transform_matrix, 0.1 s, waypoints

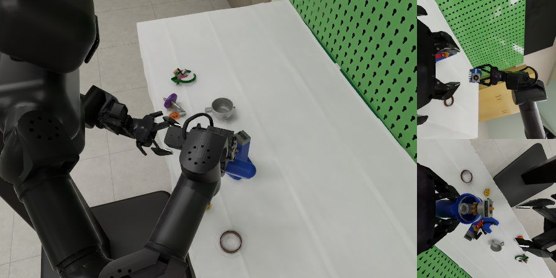R 404 -159 262, 23 28 -93, 48 80 36, 44. L 292 -48 264, 84 -54 0, -51 -80 -32, 75. Camera 242 -662 1050, 14 60 -79, 97 -23 0
right matrix: -0.846 0.483 0.226 0.404 0.531 0.800 0.278 -0.159 -0.047 0.355 -0.934 0.262; gripper: 0.044
left matrix: -0.173 -0.512 0.842 0.292 -0.274 -0.796 -0.540 -0.048 0.946 -0.324 -0.003 0.264; gripper: 0.075

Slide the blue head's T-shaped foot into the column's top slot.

right matrix: -0.846 0.482 0.226 0.404 0.530 0.801 0.278 -0.159 -0.047 0.355 -0.934 0.262; gripper: 0.032
left matrix: -0.169 -0.521 0.837 0.307 -0.266 -0.794 -0.547 -0.080 0.949 -0.315 -0.004 0.269; gripper: 0.076
